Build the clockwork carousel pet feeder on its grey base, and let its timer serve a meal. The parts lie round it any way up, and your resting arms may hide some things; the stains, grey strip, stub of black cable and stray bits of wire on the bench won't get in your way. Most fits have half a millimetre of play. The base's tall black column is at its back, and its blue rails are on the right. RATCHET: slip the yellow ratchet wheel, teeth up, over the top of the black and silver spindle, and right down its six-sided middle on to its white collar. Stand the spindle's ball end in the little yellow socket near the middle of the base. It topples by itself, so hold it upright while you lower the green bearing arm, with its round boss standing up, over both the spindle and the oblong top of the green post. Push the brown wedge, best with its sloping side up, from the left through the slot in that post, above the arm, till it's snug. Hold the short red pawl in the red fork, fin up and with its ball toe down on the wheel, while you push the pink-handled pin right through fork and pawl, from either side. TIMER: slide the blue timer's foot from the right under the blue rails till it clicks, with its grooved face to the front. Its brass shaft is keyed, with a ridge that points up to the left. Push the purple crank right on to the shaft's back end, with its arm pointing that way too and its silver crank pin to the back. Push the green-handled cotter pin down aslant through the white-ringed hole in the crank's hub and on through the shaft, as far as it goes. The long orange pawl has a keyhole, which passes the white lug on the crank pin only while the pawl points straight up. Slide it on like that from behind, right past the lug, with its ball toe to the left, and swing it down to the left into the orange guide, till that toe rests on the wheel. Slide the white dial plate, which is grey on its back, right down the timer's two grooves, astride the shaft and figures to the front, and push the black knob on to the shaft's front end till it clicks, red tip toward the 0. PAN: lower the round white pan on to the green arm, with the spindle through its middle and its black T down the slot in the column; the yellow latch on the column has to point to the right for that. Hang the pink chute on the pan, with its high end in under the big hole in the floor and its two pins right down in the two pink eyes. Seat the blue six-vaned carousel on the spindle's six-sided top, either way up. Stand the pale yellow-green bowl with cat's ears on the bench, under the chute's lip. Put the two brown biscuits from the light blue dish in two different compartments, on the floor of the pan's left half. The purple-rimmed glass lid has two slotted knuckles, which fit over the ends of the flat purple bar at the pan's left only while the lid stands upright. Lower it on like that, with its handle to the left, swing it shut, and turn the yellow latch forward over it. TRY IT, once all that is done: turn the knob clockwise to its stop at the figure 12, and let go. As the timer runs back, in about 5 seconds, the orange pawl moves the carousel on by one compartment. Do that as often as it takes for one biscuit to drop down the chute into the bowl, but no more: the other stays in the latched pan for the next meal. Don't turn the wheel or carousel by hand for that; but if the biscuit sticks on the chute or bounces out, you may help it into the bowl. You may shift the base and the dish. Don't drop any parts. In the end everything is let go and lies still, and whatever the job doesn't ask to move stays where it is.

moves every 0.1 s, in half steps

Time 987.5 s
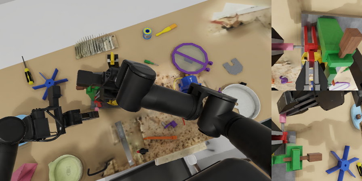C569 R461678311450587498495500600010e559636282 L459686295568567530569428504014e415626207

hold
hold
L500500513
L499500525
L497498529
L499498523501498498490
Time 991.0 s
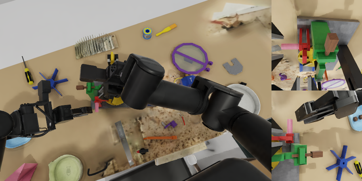C569 R466669312450586497495501600018e562634286 L452679298568566531569427504028e412621210

R506488502 L487488500
hold
hold
hold
hold
R518480503506478495540 L529484486500498485500
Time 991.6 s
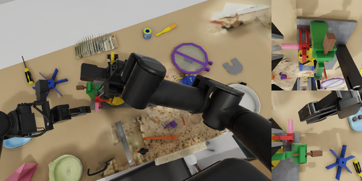C569 R467668311451587495492501600024e565632288 L452677297570564532567426503028e412621208

R534458506511458491540 L561470471499496470500
R569450528521448488540 L588492454498492460500
R594454529521442488540 L601510446496490453500
R618470539519448487529 L586534445494490458500
R622480538518452489515 L564542461495490469500
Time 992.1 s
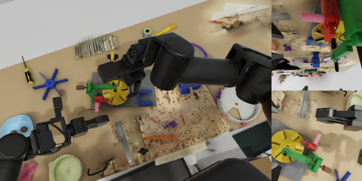C569 R489658316464592487446491583088e586616302 L473677287585537537537407509028e416628197

R627492535516454488500 L536528480497496484500
R628498534514456490500 L513510493
R628506534514458490500
R627510535514460490500
R627520535512460489500e577474467
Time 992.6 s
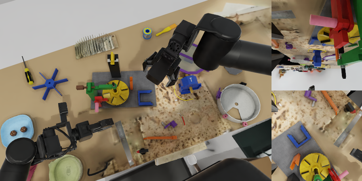C569 R521659324478597487415488552089e613604299 L476680286586534537533406510028e418630195

R627528535512460489500e567478466
R626538533512458489500
R623544534514454490500
R613560529514450488500
R603572526515446486500
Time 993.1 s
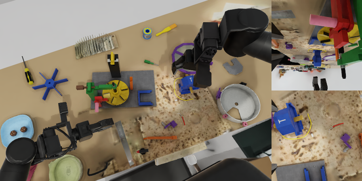C569 R552670332492600495400493507089e624599293 L476680286586534537532406510028e418630195

R569574515513450485500
R539572508510458487500
R508542500504476495500e484526503
R501514496e494516498
hold
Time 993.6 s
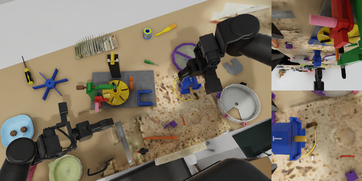C569 R559681334500600500402500483089e621603293 L476680286586534537532406510028e418630195

hold
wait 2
R496516499
R497530497497500501500
R500538494
R502542494
